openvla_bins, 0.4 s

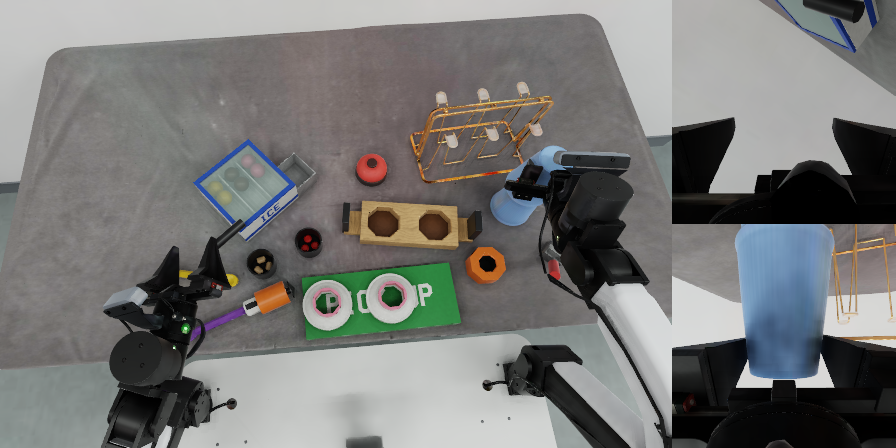R 366 -99 689, 16 -67 73, -98 -17 6, 63. L -226 40 631, 8 -90 43, -83 18 52, 87. Camera 796, -1 -35 -94

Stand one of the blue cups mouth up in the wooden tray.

81 117 95 103 69 160 132 191 116 130 131 174 119 254
